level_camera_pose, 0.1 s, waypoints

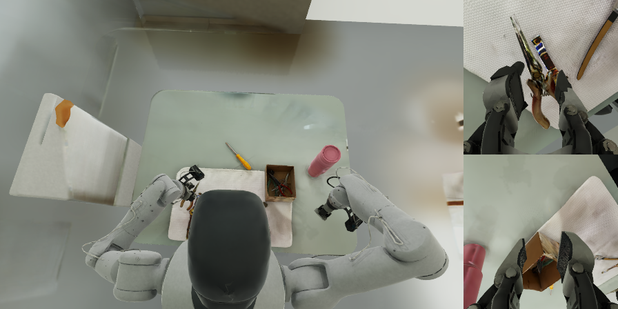R 387 1155 172, -8 98 -18, -77 -17 -61, 38. L -181 1237 272, 29 95 14, 68 -10 -73, 33. Camera 1336, 0 94 35, 100 0 0
R597789293492598482423483439038 L455809318529595514568490427033

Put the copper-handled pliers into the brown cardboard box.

L479806323534593513565487425000
